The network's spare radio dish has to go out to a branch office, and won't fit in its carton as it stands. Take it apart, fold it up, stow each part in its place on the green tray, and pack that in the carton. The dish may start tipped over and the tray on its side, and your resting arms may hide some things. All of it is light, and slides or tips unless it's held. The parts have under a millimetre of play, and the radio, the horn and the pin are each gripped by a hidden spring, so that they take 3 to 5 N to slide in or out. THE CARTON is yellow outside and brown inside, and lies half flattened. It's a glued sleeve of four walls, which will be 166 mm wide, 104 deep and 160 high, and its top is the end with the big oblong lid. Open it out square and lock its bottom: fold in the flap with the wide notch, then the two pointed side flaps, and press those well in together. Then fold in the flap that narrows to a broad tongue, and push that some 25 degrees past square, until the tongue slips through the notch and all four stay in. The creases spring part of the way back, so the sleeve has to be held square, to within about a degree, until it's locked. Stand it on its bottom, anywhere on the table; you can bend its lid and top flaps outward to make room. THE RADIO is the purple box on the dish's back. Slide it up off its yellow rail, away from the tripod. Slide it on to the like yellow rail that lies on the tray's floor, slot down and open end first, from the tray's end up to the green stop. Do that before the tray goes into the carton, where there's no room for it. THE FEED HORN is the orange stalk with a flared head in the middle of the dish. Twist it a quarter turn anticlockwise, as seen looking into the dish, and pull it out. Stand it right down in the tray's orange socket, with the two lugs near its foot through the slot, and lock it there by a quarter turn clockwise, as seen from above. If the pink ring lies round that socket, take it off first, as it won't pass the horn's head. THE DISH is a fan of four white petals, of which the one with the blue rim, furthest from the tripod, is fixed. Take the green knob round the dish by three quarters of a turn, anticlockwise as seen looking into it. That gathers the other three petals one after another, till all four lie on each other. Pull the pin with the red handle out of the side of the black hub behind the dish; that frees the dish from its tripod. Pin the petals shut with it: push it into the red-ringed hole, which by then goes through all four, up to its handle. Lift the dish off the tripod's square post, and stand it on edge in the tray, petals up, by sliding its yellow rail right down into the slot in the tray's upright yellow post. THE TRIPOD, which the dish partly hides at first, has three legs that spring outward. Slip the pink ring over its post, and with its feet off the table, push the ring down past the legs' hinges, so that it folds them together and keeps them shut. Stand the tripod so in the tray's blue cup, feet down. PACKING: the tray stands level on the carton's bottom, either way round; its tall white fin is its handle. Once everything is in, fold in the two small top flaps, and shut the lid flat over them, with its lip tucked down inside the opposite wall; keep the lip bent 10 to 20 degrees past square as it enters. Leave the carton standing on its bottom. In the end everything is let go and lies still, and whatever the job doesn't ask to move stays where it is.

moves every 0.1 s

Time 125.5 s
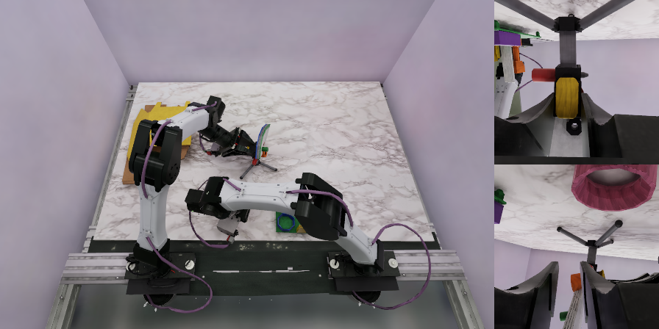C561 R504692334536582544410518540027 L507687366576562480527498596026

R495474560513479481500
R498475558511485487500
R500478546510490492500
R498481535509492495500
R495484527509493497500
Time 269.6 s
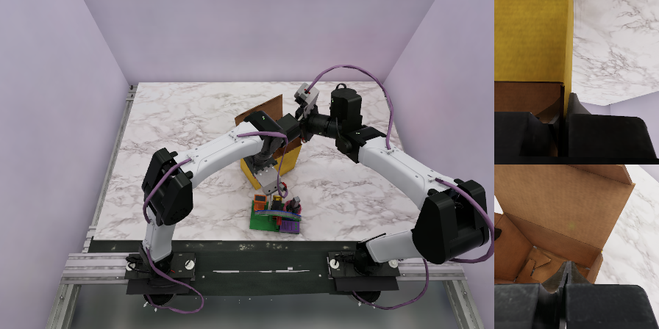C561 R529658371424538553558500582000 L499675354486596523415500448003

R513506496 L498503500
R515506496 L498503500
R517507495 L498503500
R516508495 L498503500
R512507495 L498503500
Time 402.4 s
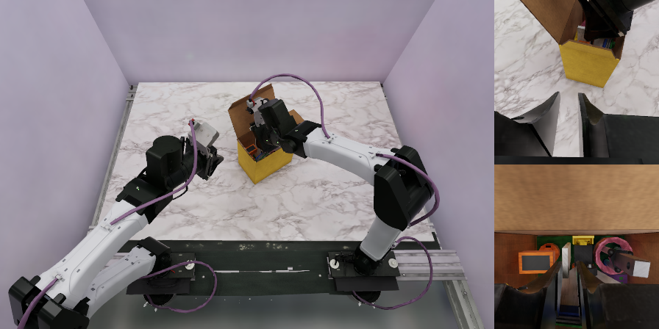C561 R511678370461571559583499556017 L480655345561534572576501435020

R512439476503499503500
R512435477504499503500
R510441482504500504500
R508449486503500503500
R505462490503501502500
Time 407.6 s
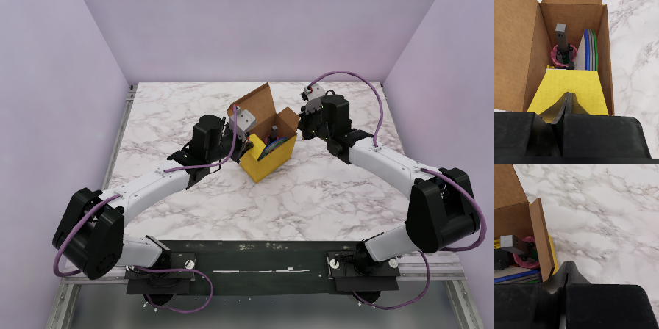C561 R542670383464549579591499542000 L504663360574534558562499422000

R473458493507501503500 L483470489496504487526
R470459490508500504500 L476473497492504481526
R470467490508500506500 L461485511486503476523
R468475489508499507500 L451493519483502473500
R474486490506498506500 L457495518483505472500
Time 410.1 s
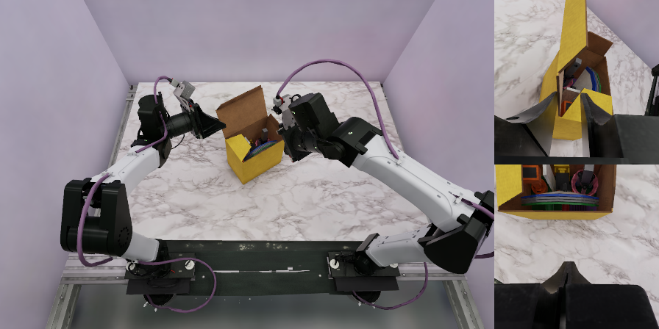C561 R527654348463575555583499556000 L481653373586510551549454426026

R500490500
R500492500
R500495499
R500497500
hold
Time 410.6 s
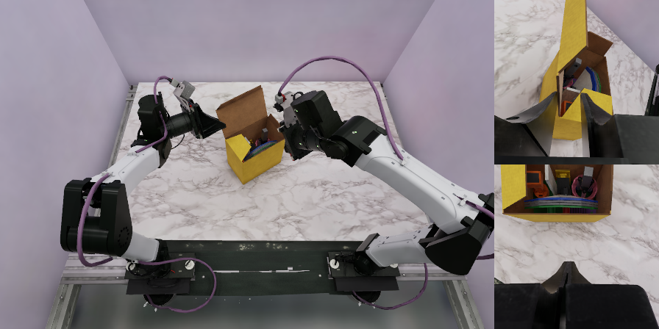C561 R527651348462573557583500556000 L481653373586510551549454426026

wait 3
R503495513503498502500 L499501504502501501500
R507490525506497504500 L499500507505501503500
R515488547513501509500 L501500509507502504500
R521487565520505512500 L503499509508503505500
R516500562522507512500 L504500507506503504500
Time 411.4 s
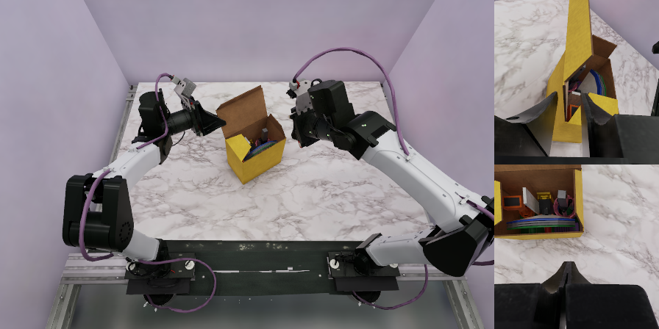C561 R534649360462565566587500550000 L481653376586510550549458424026

R510514552522507511500 L505502505504502503500
R496520537519505509500 L505504501502502502500
R489518530518503508500 L505504498
R486507528518503508500 L505503498501502501474
R486504528517504507500 L504502498501501501474
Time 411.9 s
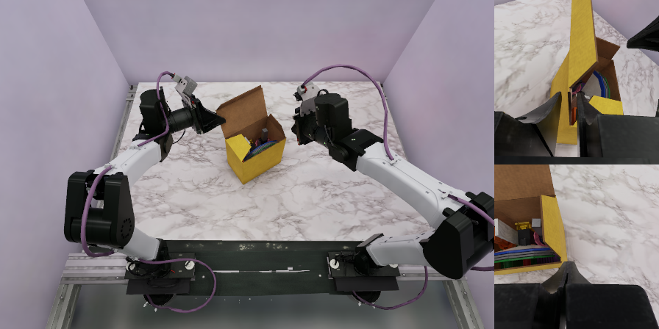C561 R535657370461549578589500545000 L481653377586510550549460423010

R484503529512504505500 L504502498501501501483
R481505531507503503500 L504502498
R483506530504502501500 L504502498
R484500528503502501500 L504502498
R488494521504501502500 L503502498
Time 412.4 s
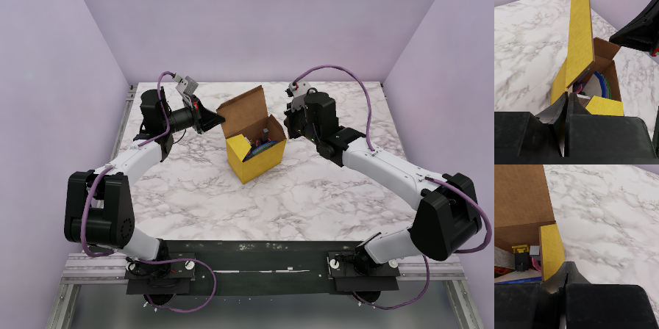C561 R530660379462544581590499543000 L482653377586510550549461422003

R492494514504501502500 L502502498
R495498508503501501500 L501502498
R496501506 L501503498
R496502506 L501503498
R496502506 L501502498
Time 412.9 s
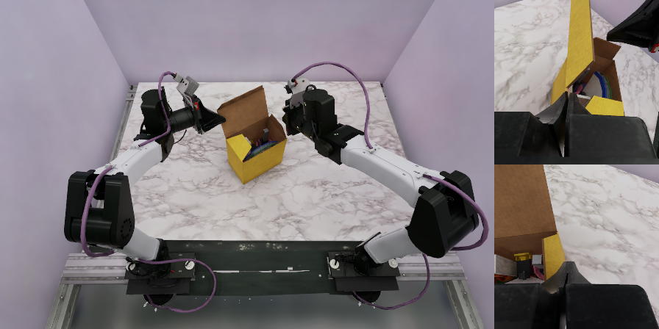C561 R529658381462542582591499542000 L482653377586510550549462422003

R497502506 L500502498
R498500504 L500503498
R499498502 L500503498
R499497501 L500503498
R499498501 L500502498
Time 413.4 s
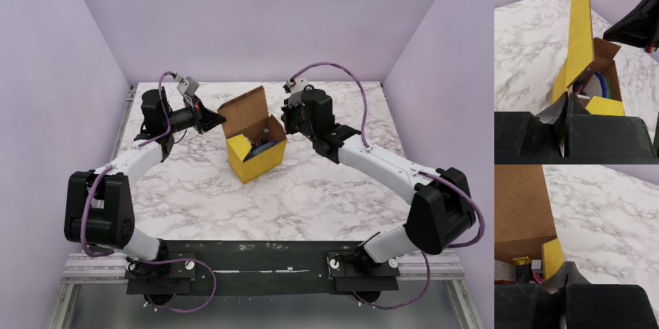C561 R528659382463541583591499542000 L482653377586510550549462422003

L500502498
L500503498
L500502498
R501502499 L500502498
R501502499 L500502498
R501502499 L500502498
R501502499 L500502499
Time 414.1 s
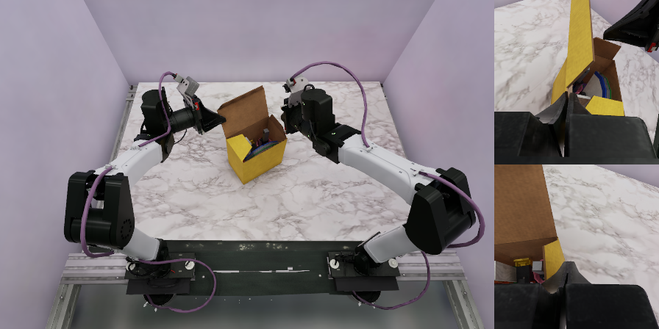C561 R528658382462541583591499542000 L482653377586510550550462422003

R501502499 L500502499
R500502499 L500502499
R501502499 L500502499
R500502499 L500502499
R500502499 L500502499
R501502499 L500502499
L500502499
R496502495499501501500 L500502499
R492502491498502501500 L500502499
R486502488 L500502499
R482503487500502501500 L500502499
R483507488 L500502499
R482511489500501501500 L500502499
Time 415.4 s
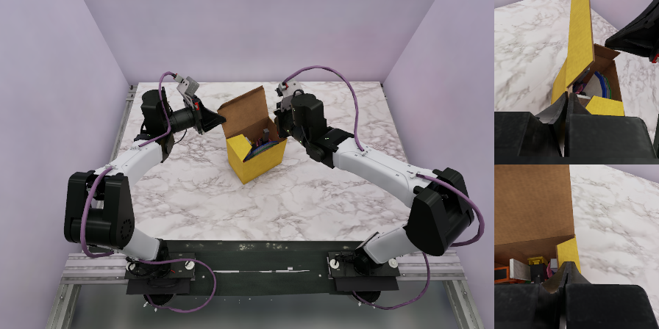C561 R522658378462541583591500541000 L482653377586510550550462422003

R487519490499500500500 L500502499
R491527490497500499500 L500502499
R499520486495500497500 L500502499
R505508483494500496500 L500502499
R509499481493499496500 L500502499
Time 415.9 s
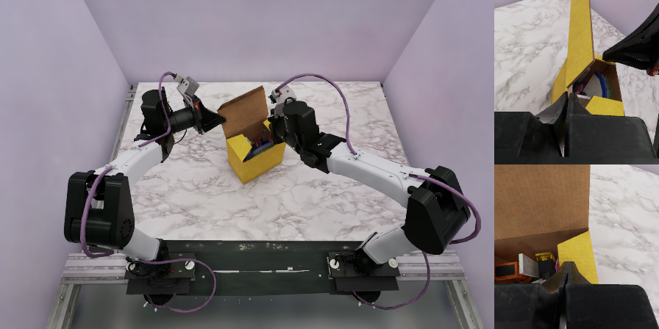C561 R519661375462541583591500542000 L482653377586510550550462422003

R511493477493498496500 L500502499
R510486471490497495500 L500502499
R506481466487494494500 L500502499
R499475459484492493500 L500502499
R495475453481490492500 L500502499
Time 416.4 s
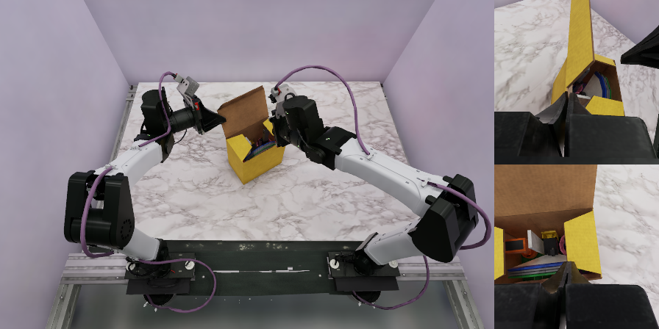C561 R520656367462554575589499546000 L482653377586510550550462422003

R496484451481491492500 L500502499
R500493455483493492500 L500502499
R504505461485495491500 L500502499
R506507468487496492500 L500502499
R504503474490497494500 L500502499
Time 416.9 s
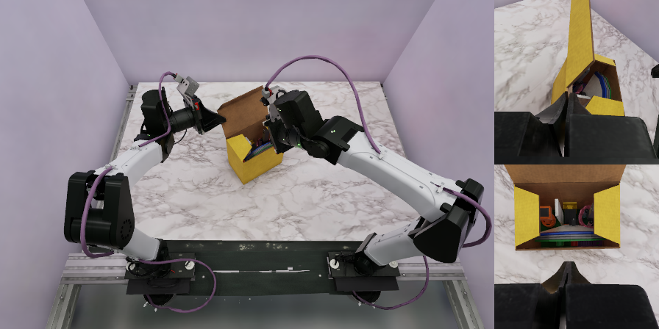C561 R517652354461567563585499553000 L482653377586510550550462422003

R503501482492498496500 L500502499
R502502485494499497500 L500502499
R501502486495499498500 L500502499
R500502486496499498500 L500502499
R500500486496499498500 L500502499
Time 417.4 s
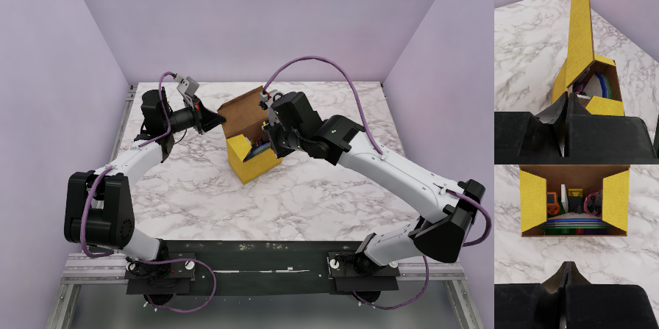C561 R517652350462571559584500554000 L482653377586510550550462422003

R501498488497499498500 L500502499
R502497491 L500502499
R503498494 L500502499
R503499496 L500502499
R503498497 L500502499
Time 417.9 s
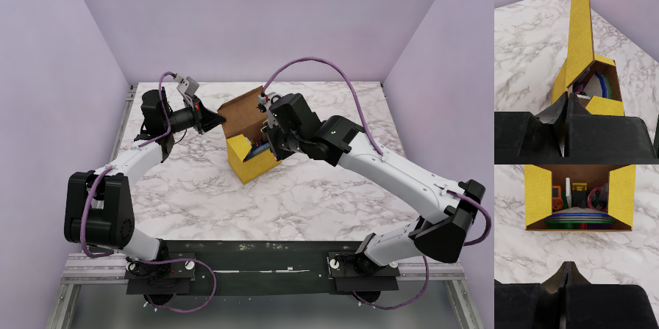C561 R517652348462573558584500555000 L482653377586510550550462422003

R503498497 L500502499
R503498497 L500502499
R502497498 L500502499
R501497499 L500502499
R501497499 L500502499
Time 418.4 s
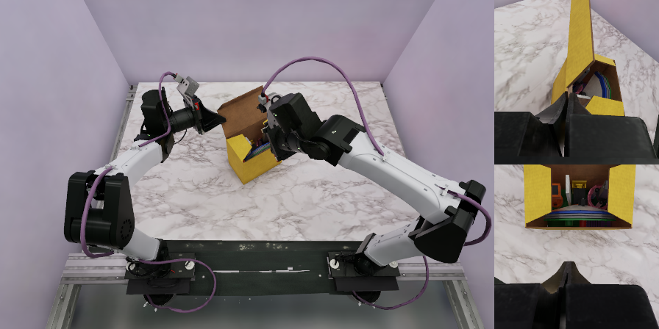C561 R517652347463573557584500555000 L482653377586510550550462422003

L500502499
L500502499
L500502499
L500502499
L500500499510499507498
L501499499521497513498
L504497494531496520498
L505496492538496524498
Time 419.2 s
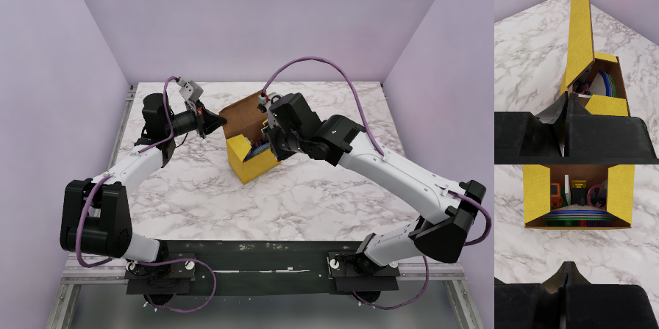C561 R518651347463573557584500554000 L484652374585509552552480417003

L507497490540496526498
L507497490539496525498
L508499489538496524498
L508501488537496522498
L509504487536496521498
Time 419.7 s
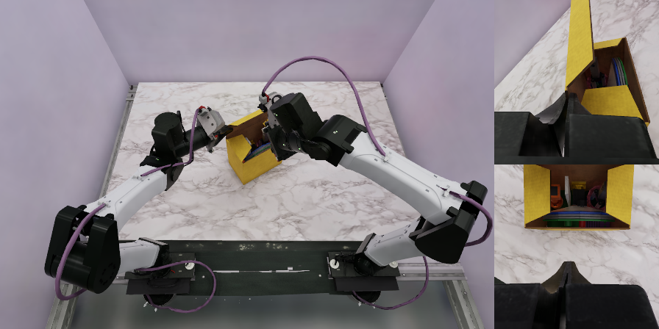C561 R518651347463573557584500554000 L489652365583509556551532420003

L510506486534497520498
L510510486533498520498
L510513487532498520498
L507515490532497520498
L506516493532496519498
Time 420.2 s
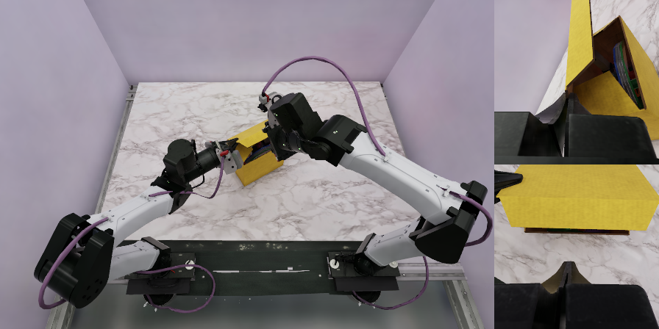C561 R518651347463573557584500554000 L494657357582505557536572441003

L503514496526496516498
L501511500521496513498
L499506504513496508498
L498503505507496504498
L497500506503496502498
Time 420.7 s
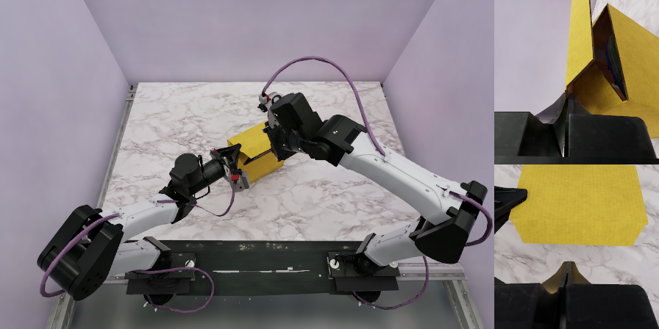C561 R518651347463573557584500554000 L496661355581504558526587458003

L496499507502496500498
L496499507501496500498
L496499507501496500498
L496499507501496500498
L496498506500497499498
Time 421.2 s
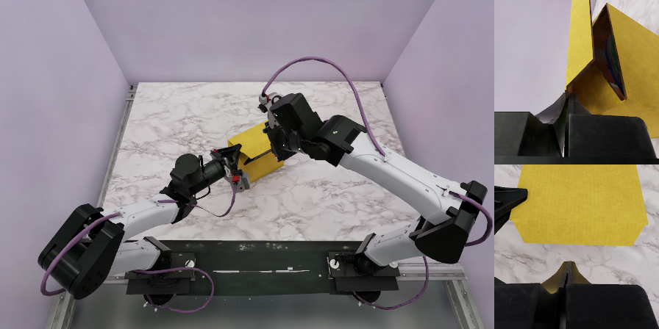C561 R518651347463573557584500554000 L496661355581504558525588459003

L496498506500497499498
L496498506500497499498
L496498506500497499498
L496498505500497499498
L497498504
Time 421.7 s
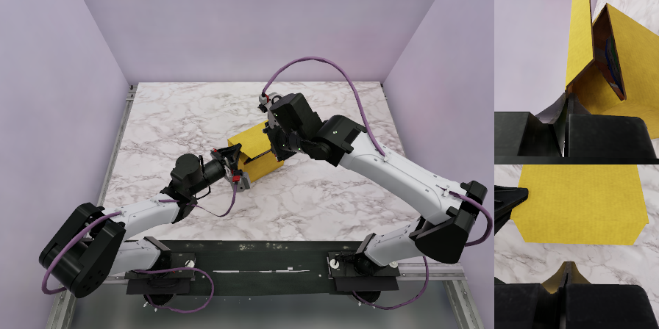C561 R518651347463573557584500554000 L496661355581504558525588460003

L497498504
R499508499501503501500 L497498504
R498515498502505502500 L497498504
R497522503501505501500 L498498503
R495520511501504502500 L498498503
R493514517502503502500 L498498503
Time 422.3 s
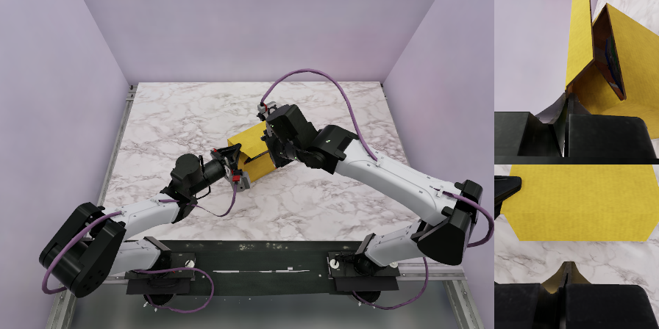C561 R517658346464573558585500552000 L496661355581504559525588460003

R492516519502502502500 L498498503
R493520519 L498498502
R494522519 L499498502
R493518519 L499499501
R492515518 L500499501
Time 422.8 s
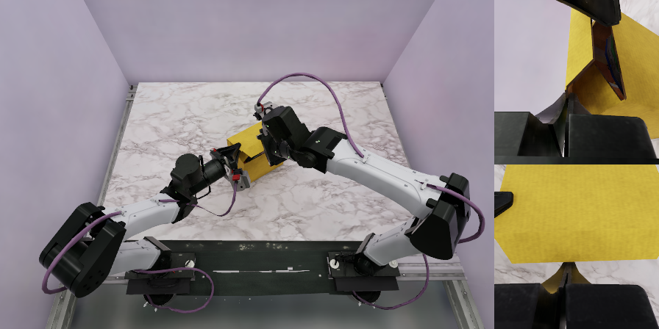C561 R514663351465572560586500551000 L496661356580503560526588460003

R494511514
R495508513
R494505513 L502499499
R494503514 L502499498
R492502516 L503499498
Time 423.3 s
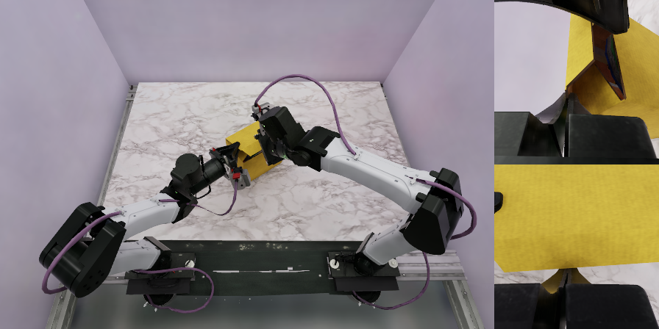C561 R514667353466573559586500550000 L495661357579503562528587460003

R491499517 L503499497
R490496518 L503499497501503500498
R491495516 L504499496501503500498
R493494514 L505499496500504500498
R494494513 L505499495500504500498
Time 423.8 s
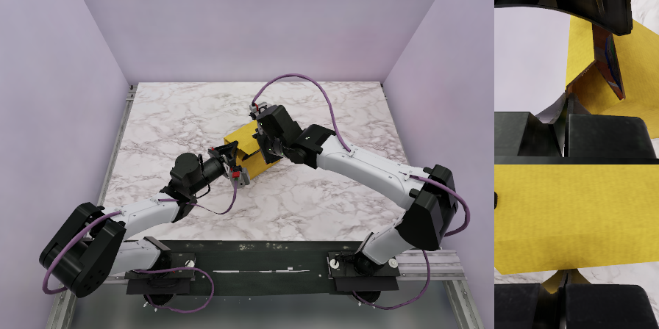C561 R513667354466574558586500551000 L494661358577504563528588461003

R494494513 L505499495500504500498
R494494513 L505499495500504500498
R494494513 L505499496500503500498
R494494513 L505499496500503500498
R495493512503500502500 L505499495500504500498
R495491511503501503500 L505499495501504500498
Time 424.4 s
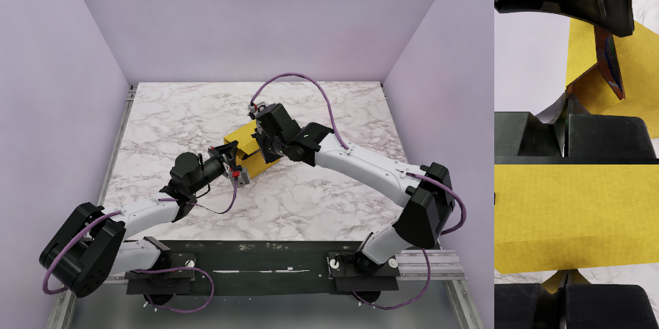C561 R513668354466576556585499552000 L493661358577504563528588461003

R495491511504501503500 L505499495501504500498
R495491511504501503500 L505499495501503500498
R495490511504501503500 L505499495501503500498
R495490511504501504500 L505499495501503500498
R497491505504501504500 L505499495501503500498
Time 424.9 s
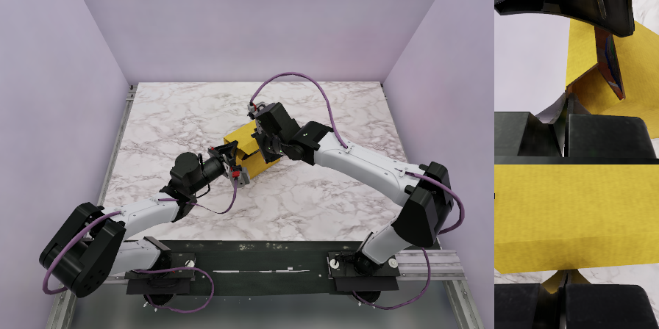C561 R513668354467576555585499552000 L494661358577504563528588461003

R498491500505501504500 L505499495500503500498
R503490493504501503500 L505499495500503500498
R507489486504501503500 L504499496500503500498
R510481482504501503500 L503499497
R513476479504502503500 L502499498
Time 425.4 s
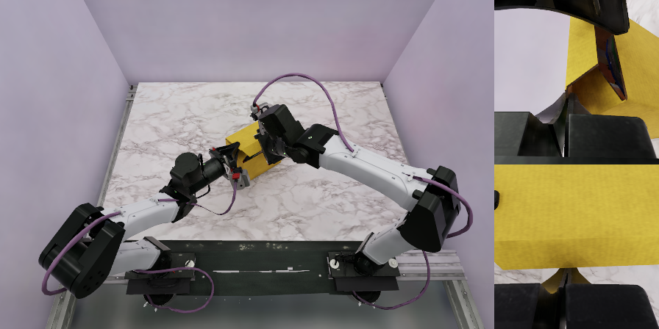C561 R514666353465574557585500552000 L495661356580504560526588460003

R510470481503501502500
R509468484 L498500502
R508470492 L496500504500497499498
R506469497498502498500 L494500506500496499498
R506481499496502497500 L494500506500496499498
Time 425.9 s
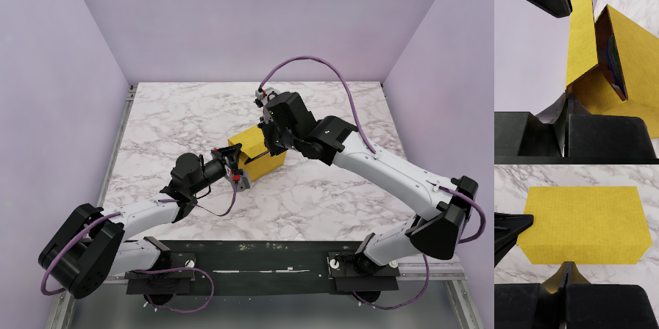C561 R513649353460567563585502552000 L496661355581504558525588459003

R506496498494502494500 L494500506500496499498
R509511495493502492500 L494500506500496499498
R510515492493501492500 L494500506500496499498
R511514489494501494500 L494500505500496499498
R510510490495501495500 L495499505500497500498
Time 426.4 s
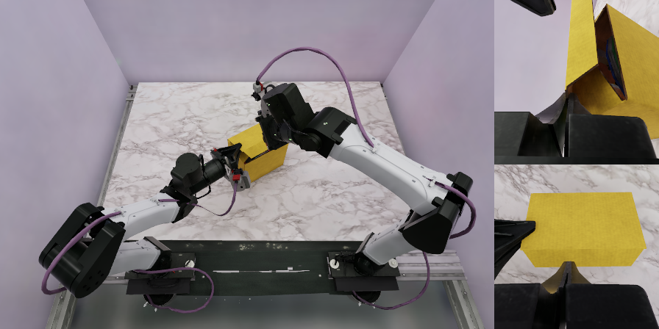C561 R512648354462569562586501552000 L496661355581504558525588459003

R509509491495501495500 L495499504501497500498
R509509491495501495500 L495499504501497500498
R508508492496501496500 L496499503
R506506494497501497500 L497499502
R503503496 L497499502
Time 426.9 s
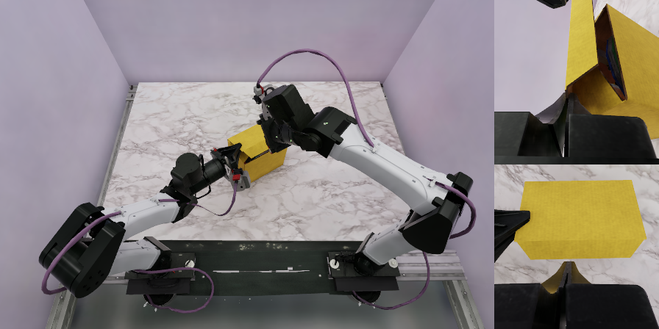C561 R514650352465572559586500551000 L496661355581504558525588459003

R501502498 L498499502
L498499502
L498499502
L498499502
L498499502
L498499502
L498500501
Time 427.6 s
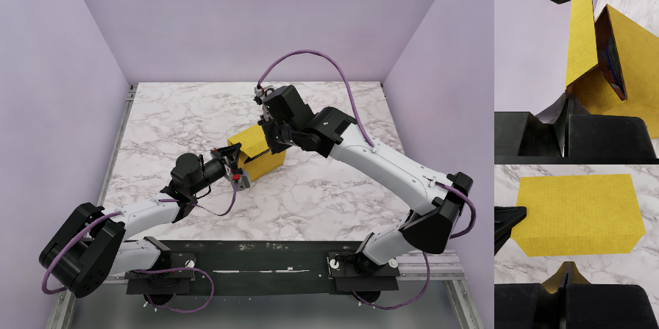C561 R515651352466573559586500550000 L496661356581504559526587459003

hold
hold
hold
hold
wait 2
R495506505501498501500
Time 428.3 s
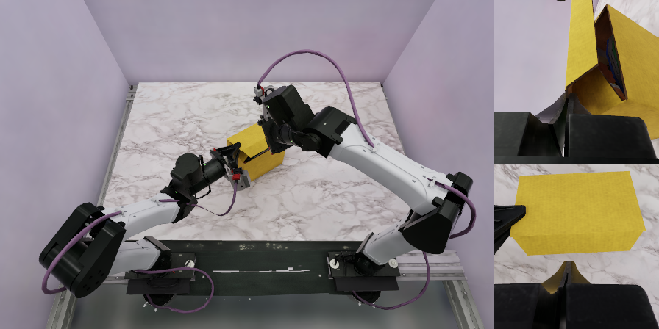C561 R515651352466573559586500550000 L496661356580504560526588460003

R490513510502495501500
R490519510501495500500
R493526507500496499500
R497527503498497498500
R499524501499497499500
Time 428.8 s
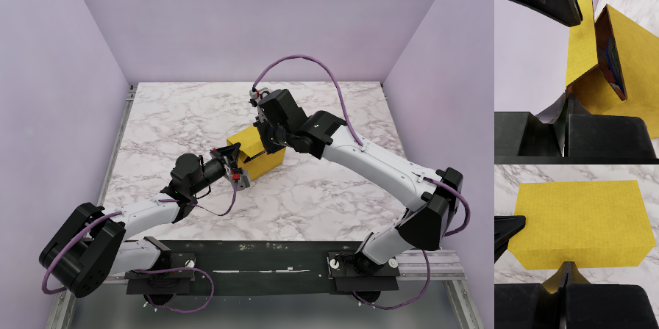C561 R512655355464572560586499552000 L496661356580504560526588460003

R499519500499497499500
R500519500499497499500
R500517500
R499518501
R499520501498498499500 L502499499
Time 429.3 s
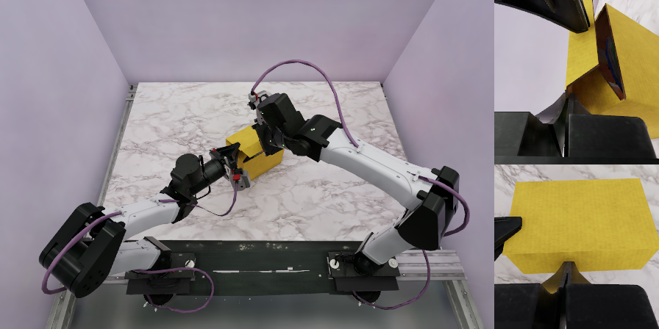C561 R511658356464571560585499552000 L495661356579504561526588461003

R499521502498498499500 L502498499
R499521501498498499500 L503498499
R499522502497498498500 L503498499
R498523503497498498500 L503498499
R499523503497498498500 L502498499
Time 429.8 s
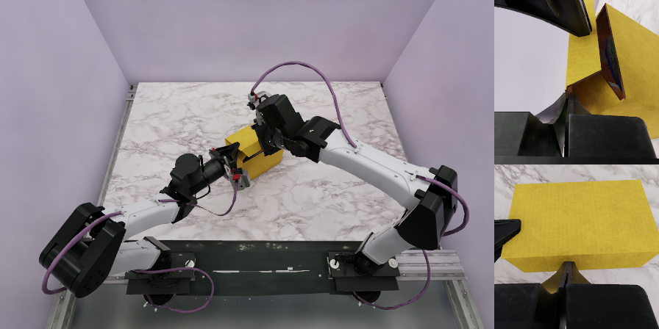C561 R510659357463570561585500552000 L494661357579504562526588461003

R498524504497498498500 L502499499
R499526504496498497500 L503498499
R500526503496498497500 L503499498
R500525502496498497500 L504498498
R501524501496498496500 L504499498
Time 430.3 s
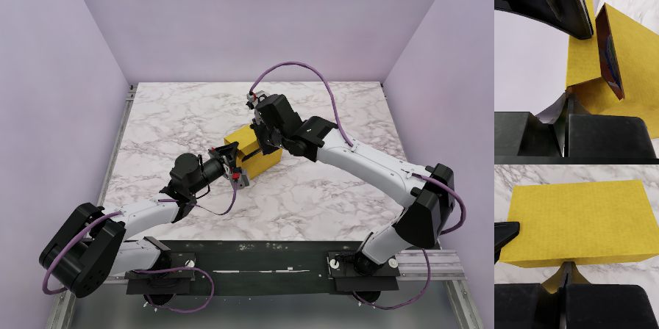C561 R509660358462569561585500552000 L494661357578504562526588461003

R502523501496498497500 L504498498
R502521500496498497500 L504498498
R502519500497498497500 L504498498
R502516500498498498500 L504499498
R502516500498498498500 L503499498
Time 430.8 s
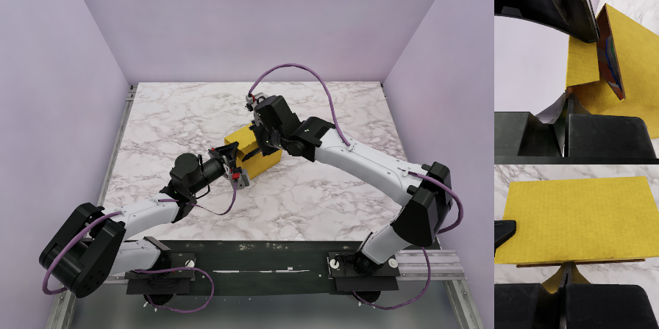C561 R510663358463571560585500553000 L494661357578504562526588461003

R501514501498498498500 L503499498
R500506501 L503499498
R498498501 L503499498
R498492500 L502499499
R498492500 L502499499
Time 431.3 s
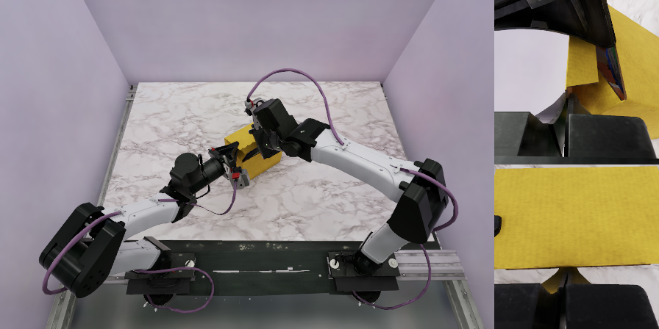C561 R510668358465574557584498554000 L494661357579504562527588461003

R498492500 L502499498
R498493500 L502499498
R498493500 L502499498
R498493500 L502499499
R498493500 L502499499
R498493500 L502499499
R498493500 L502499498
R498494500 L501500498
R499495501 L501500498
